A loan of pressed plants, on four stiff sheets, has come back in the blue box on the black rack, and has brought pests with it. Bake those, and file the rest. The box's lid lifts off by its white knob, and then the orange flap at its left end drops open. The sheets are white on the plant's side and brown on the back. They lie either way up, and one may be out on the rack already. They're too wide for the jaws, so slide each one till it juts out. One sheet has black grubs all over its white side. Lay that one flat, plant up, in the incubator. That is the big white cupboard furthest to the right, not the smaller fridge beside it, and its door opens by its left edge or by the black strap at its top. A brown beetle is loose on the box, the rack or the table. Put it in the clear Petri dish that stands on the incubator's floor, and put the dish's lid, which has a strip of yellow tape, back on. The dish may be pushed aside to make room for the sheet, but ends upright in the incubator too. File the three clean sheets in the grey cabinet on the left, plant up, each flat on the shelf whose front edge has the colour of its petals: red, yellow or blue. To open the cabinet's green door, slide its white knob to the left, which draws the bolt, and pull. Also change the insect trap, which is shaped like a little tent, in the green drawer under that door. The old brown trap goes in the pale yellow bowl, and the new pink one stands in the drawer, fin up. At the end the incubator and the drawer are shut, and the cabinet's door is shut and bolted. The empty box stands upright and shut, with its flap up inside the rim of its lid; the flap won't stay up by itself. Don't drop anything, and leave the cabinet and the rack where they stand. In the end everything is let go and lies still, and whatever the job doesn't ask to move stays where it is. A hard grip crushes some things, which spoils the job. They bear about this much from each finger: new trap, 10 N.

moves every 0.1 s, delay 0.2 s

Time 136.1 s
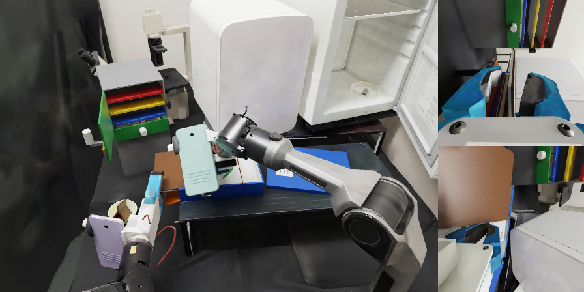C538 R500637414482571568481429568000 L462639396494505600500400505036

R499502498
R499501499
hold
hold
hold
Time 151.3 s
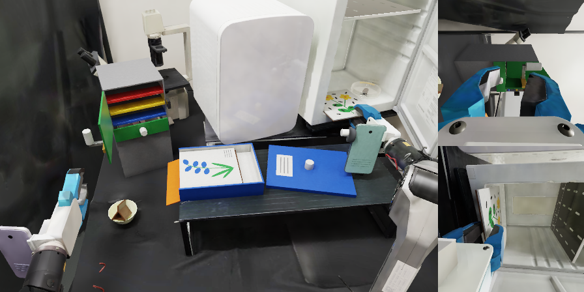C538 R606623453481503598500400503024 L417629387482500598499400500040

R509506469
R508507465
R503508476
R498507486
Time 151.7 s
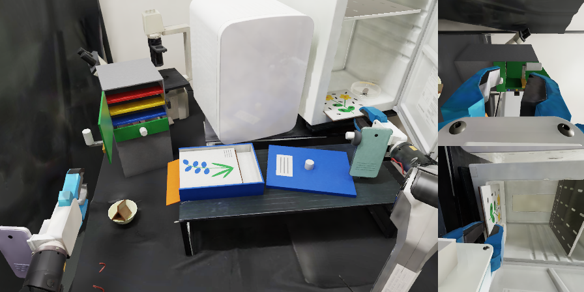C538 R610622446482502598500400502024 L417629387482500598499400500040

R495507494
R495507495
R496508496
R496508496
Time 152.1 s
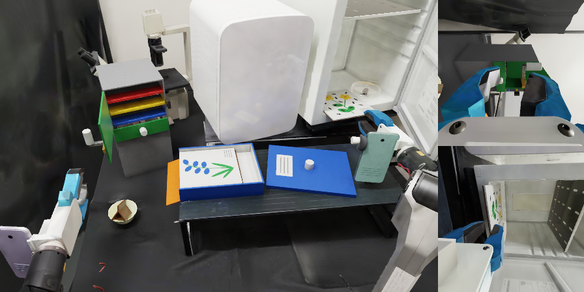C538 R610622443482502598499400502024 L417629387482500598499400500040

R497507497
R499504498
hold
hold
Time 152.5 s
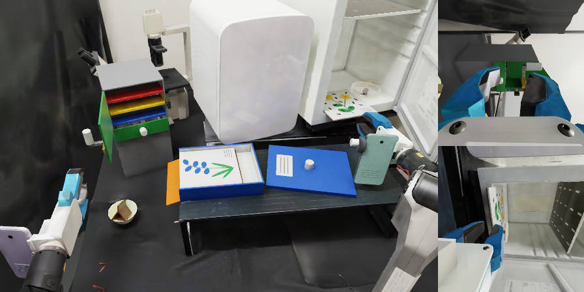C538 R609624442481504598500400504024 L417629387482500598499400500040

hold
hold
R505501503494503499476
R510502506487507498476
R509501515488507498491
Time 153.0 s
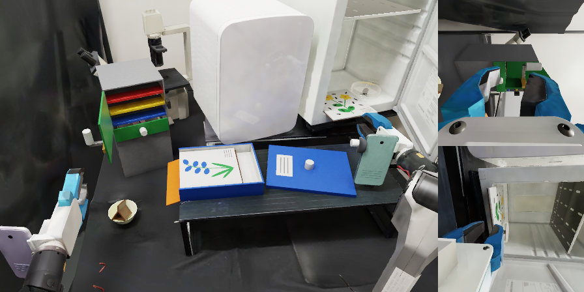C538 R609624442481505598500400505010 L417629387482500598499400500040

R505499523491506498500
R499499529496504498500
R496501532498503499500
R496504533
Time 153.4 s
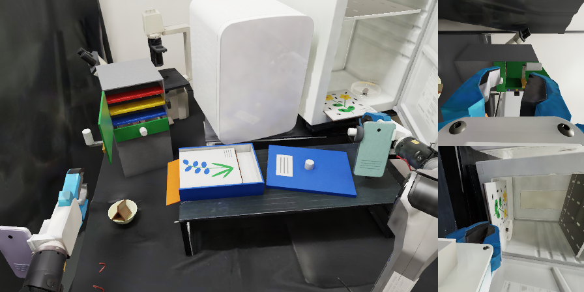C538 R610623447487516598498401516000 L417629387482500598499400500040

R496504533
R498503529
R499504524
R501504516
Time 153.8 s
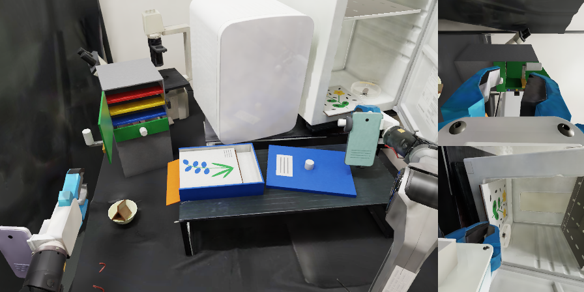C538 R608623457487517598497401516000 L417629387482500598499400500040

R503504510
R504504507
R504504506
R504504505
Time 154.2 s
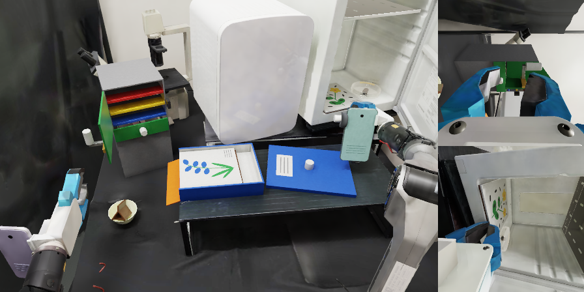C538 R607623460487517598497401516000 L417629387482500598499400500040

R504504505
R503504504
R502504503
R501505502
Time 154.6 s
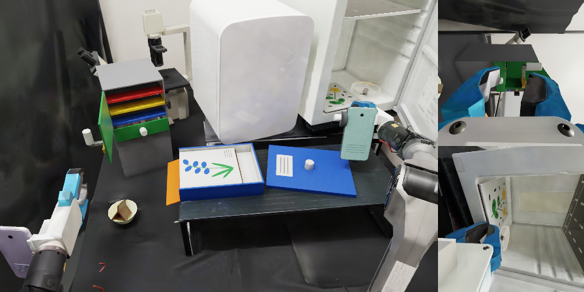C538 R608623460488516598497401516000 L417629387482500598499400500040

R500505501
R499505501
R499505500
R504500477499499500540
R508495455499499500540
R509493439500500502540
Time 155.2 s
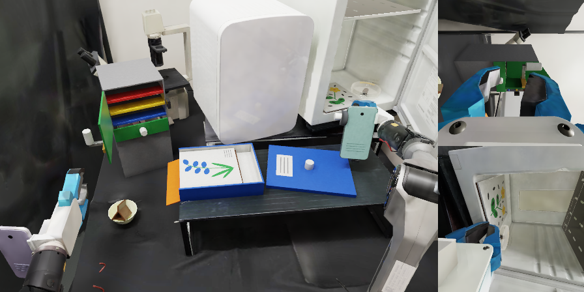C538 R608622460489516598498401515011 L417629387482500598499400500040

R507485434502501501540
R499470444511506505540
R492464453518510509540
R490462461522515510532
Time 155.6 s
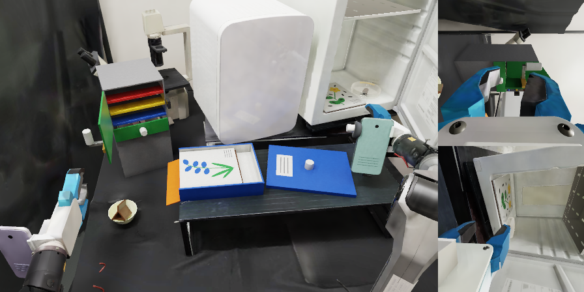C538 R612622441493516598504401517077 L417629387482500598499400500040

R491459465524518509517
R493457466523519507505
R497457465521519506500
R499459463517518506500
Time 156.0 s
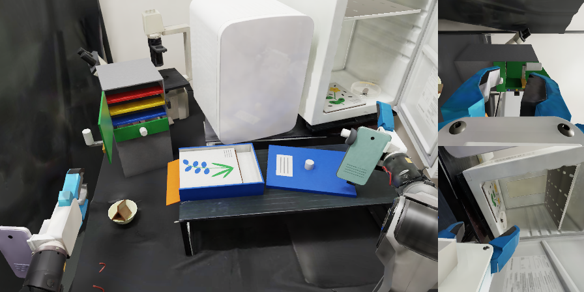C538 R607616430510496599517402494109 L417629387482500598499400500040

R499460462515518507500
R500462462513516510500
R501465461511515512500
R504470462510511516500
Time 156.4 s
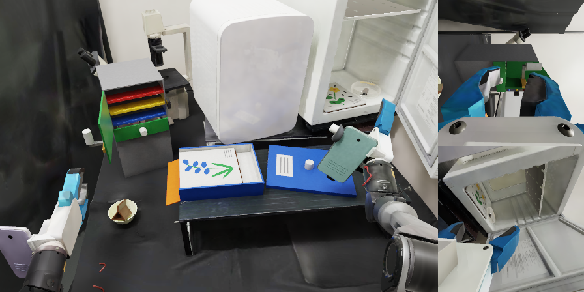C538 R603606421528484595523405478109 L417629387482500598499400500040

R505474462509509518500
R507477465509505519500
R508477466510503519500
R514475467513502518500
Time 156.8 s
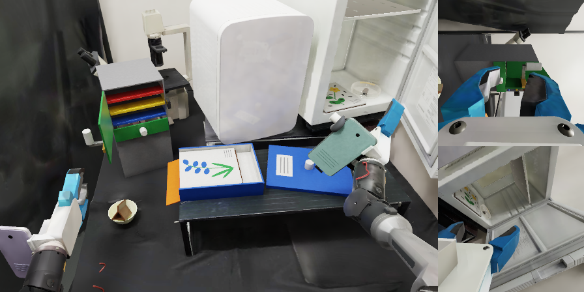C538 R601601412540485591539414468109 L417629387482500598499400500040

R519472468515502516500
R524472469516503514500
R527474470517503512500
R528477471515503510500
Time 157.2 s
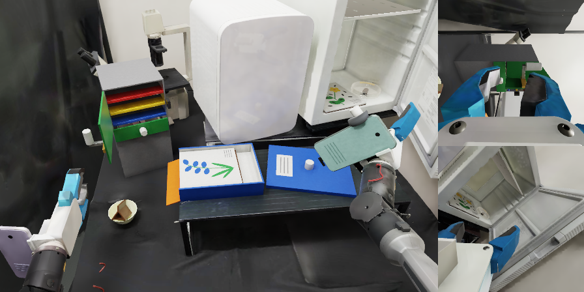C538 R605596404544482588556429458109 L417629387482500598499400500040

R528480473514502508500
R528482474512502507500
R526483475510501507500
R524484476508502508500
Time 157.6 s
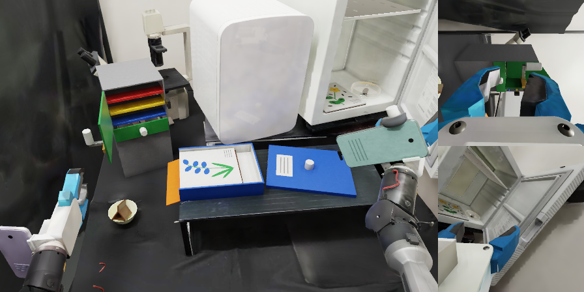C538 R615592396550477583563443447109 L417629387482500598499400500040

R523484477507502509500
R524481477506504509500
R524479477505504510500
R522479481504504509500
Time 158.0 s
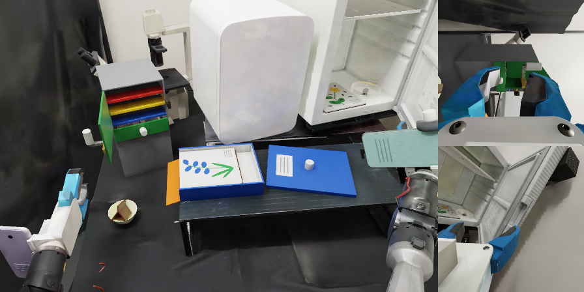C538 R625593390557482580567455442109 L417629387482500598499400500040

R521481484504504508500
R511484490503503504500
R504487494
R500490496
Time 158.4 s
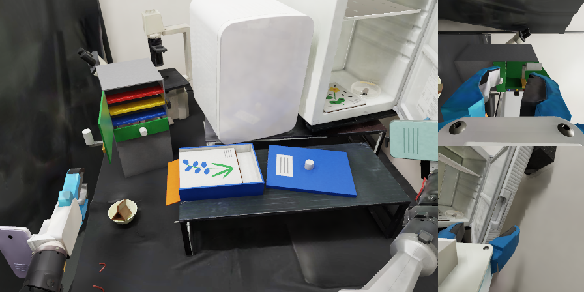C538 R633589384563485576569465436109 L417629387482500598499400500040

R498490498501500497500
R497489498502499497500
R497488498502499497500
R496489499502499497500
